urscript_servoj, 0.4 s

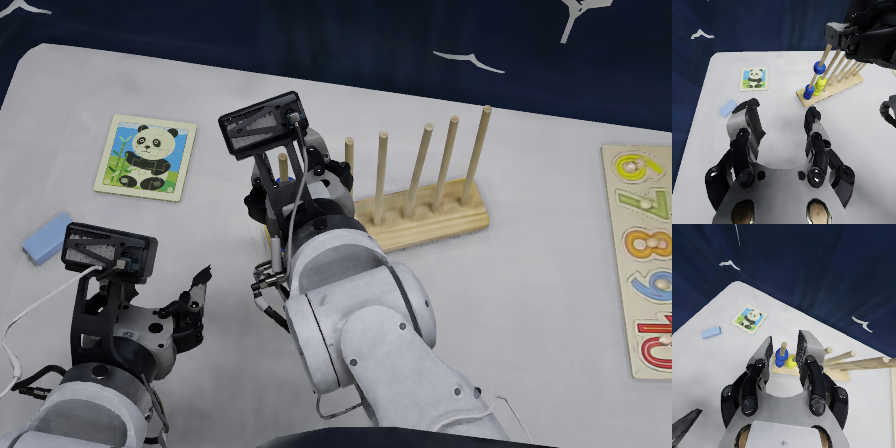R joints -55 -97 49 -86 -88 16 49, 552 111 226, 82 38 -43, 45 -89 7, 33. L joints 99 -70 -76 -131 79 18 -46, 428 206 202, 88 -7 -47, -8 -100 0, 58. Camera 151 18 988, 40 4 -92, 10 -99 0
servoj([-0.9556, -1.6979, 0.8475, -1.4950, -1.5395, 0.2729, 0.8603]) # right
rq_move(185) # right
servoj([1.7234, -1.2239, -1.3329, -2.2867, 1.3875, 0.3227, -0.8107]) # left
rq_move(132) # left

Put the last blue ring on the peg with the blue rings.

servoj([-1.0807, -1.5384, 0.8817, -1.7475, -1.5060, 0.2368, 0.9221]) # right
rq_move(102) # right
